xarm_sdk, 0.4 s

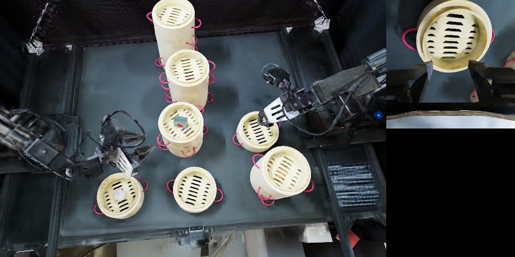R -8 -247 99, 16 29 -94, -38 90 21, 50. L -60 124 123, 45 -72 -54, 78 60 -15, 38. Camera -290 -3 778, 37 -2 -93, -8 -100 -2
right.set_servo_cartesian([-7.6, -246.6, 98.9, 167.3, 14.7, -160.5])
right.set_gripper_position(696)
left.set_servo_cartesian([-60.0, 124.3, 122.9, -164.0, 56.2, 140.9])
left.set_gripper_position(525)

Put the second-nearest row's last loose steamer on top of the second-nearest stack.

right.set_servo_cartesian([-29.9, -290.0, 80.8, 178.7, -0.1, -185.5])
right.set_gripper_position(691)
left.set_servo_cartesian([-52.6, 120.5, 65.7, -178.9, 60.8, 110.5])
left.set_gripper_position(532)
